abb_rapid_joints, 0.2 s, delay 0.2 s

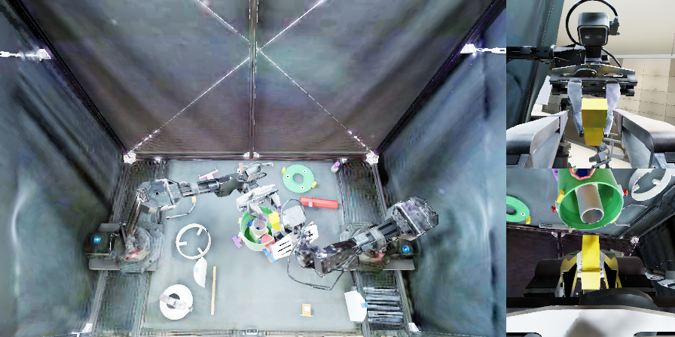R joints 24 -6 -3 -45 88 90, -11 -77 349, 58 42 -70, -44 88 17, 23. L joints 25 29 -4 -119 94 104, 28 -64 361, -74 -48 47, -45 88 18, 46. Camera -248 10 1228, 45 -1 -89, 0 -100 1
T_ROB_R: MoveAbsJ [24.4,-5.6,-3.2,-45.3,87.6,90.4], vmax, fine, tool0;
T_ROB_R: g_MoveTo 22.5;
T_ROB_L: MoveAbsJ [25.2,29.1,-3.7,-119.2,93.9,104.1], vmax, fine, tool0;
T_ROB_L: g_MoveTo 45.9;

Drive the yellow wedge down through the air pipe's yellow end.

T_ROB_R: MoveAbsJ [24.4,-4.8,-3.8,-46.1,87.4,90.3], vmax, fine, tool0;
T_ROB_R: g_MoveTo 0.0;
T_ROB_L: MoveAbsJ [25.0,29.0,-4.0,-119.4,93.9,104.5], vmax, fine, tool0;
T_ROB_L: g_MoveTo 46.1;
